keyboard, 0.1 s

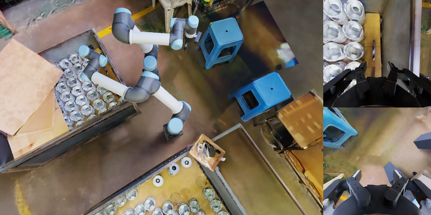R 209 1320 860, -2 100 -2, -37 -2 -93, 85. L -533 1381 754, 2 97 24, 85 -14 50, 56. Camera 1809, 0 97 25, 100 0 0

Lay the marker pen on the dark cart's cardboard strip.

L> d7 r12 s13 k2 l1 z29
